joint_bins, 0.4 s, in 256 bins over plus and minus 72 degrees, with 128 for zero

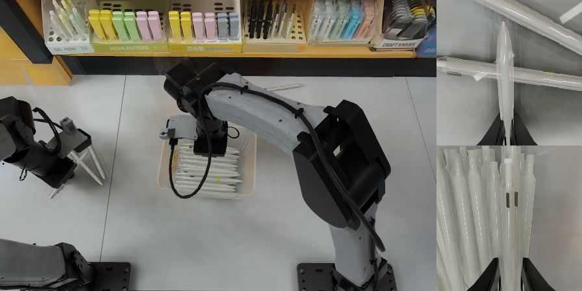R joints 45 121 95 -64 0 -41, 285 8 56, 0 -1 -100, 100 -7 0, 18. L joints 21 90 44 -41 5 54, 233 352 15, 8 -6 -100, -54 -84 0, 7. Camera -1 -3 727, 40 0 -92, 0 -100 1

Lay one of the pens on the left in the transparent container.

128 127 130 124 128 128 44 128 126 129 123 128 128 0
